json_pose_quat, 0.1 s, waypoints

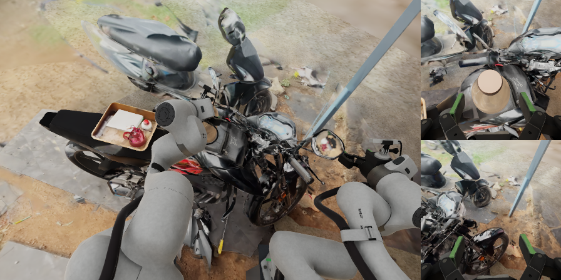R 354 -495 1199, 85 0 -53, 3 -100 4, 91. L 503 51 1189, 62 -33 -71, -51 -86 -4, 91. Camera -120 23 1950, 54 2 -84, 6 -100 2
{"right": {"position": [0.354, -0.495, 1.199], "rotation": [0.009, 0.876, 0.020, 0.483], "gripper": 0.091}, "left": {"position": [0.503, 0.051, 1.189], "rotation": [0.084, 0.890, -0.251, 0.370], "gripper": 0.091}}

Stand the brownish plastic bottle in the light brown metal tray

{"left": {"position": [0.514, 0.046, 1.182], "rotation": [0.083, 0.889, -0.250, 0.375], "gripper": 0.090}}
